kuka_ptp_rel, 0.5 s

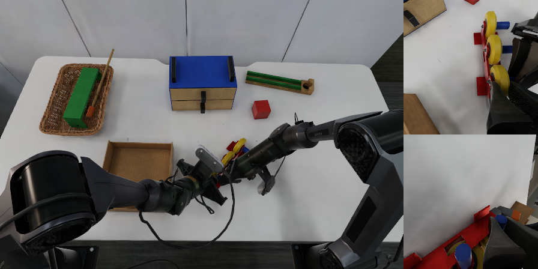R joints 17 115 -45 62 46 102, 216 -86 43, -22 62 -75, -58 54 62, 15. L joints -64 114 -44 -39 -21 22, 225 -46 61, 48 -47 -75, -69 -72 1, 18. Camera 0 10 733, 47 -4 -88, -2 -100 3

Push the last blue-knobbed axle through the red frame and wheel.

R: PTP_REL {A1 0.23, A2 -0.10, A3 -0.12, A4 -0.26, A5 0.00, A6 0.27}
R: GRIP(27.4)
L: GRIP(0.0)
